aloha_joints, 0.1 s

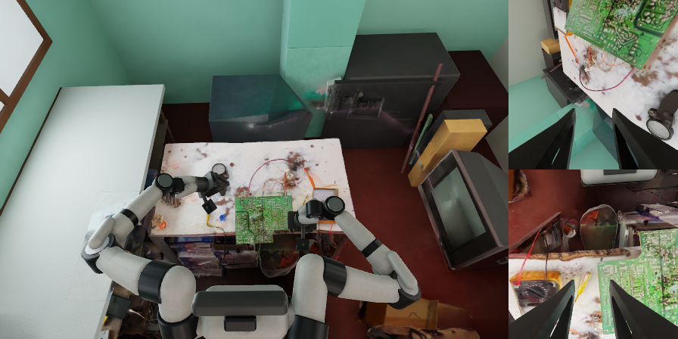R joints -4 72 -6 -139 -27 -50 -89, 329 -187 154, 4 2 -100, 6 100 2, 36. L joints -53 57 -57 -96 -45 -42 -10, 475 100 235, 29 -72 -63, -7 64 -76, 37. Camera -83 -45 1239, 53 2 -85, 0 -100 -3
[-0.925, 1.000, -0.994, -1.675, -0.787, -0.727, -0.179, 0.42, -0.064, 1.253, -0.101, -2.418, -0.470, -0.874, -1.556, 0.39]

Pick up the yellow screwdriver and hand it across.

[-0.925, 1.000, -0.994, -1.675, -0.787, -0.727, -0.179, 0.43, -0.078, 1.106, -0.116, -2.232, -0.660, -0.851, -1.417, 0.40]
